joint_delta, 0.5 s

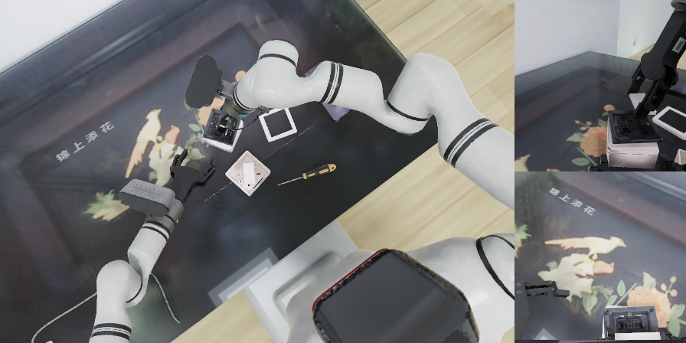R joints 67 105 -108 -58 -131 -75 186, 475 -31 121, 30 22 -93, 58 -81 -1, 57. L joints -29 -87 142 69 22 18 -76, 434 70 94, 51 -70 -50, -81 -59 0, 65. Camera 209 52 841, 15 -11 -98, -58 -81 0

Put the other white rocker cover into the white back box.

R393494446284494453497459 L500501498500500502501501
